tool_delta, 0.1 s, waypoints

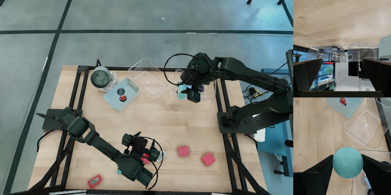R 188 697 371, -51 85 8, 12 -1 99, 46. L 5 812 148, 41 50 76, -88 1 47, 75. Camera 935, 1 91 41, 100 -1 0

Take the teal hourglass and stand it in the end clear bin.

R441543471475502539455 L500500499500501500501
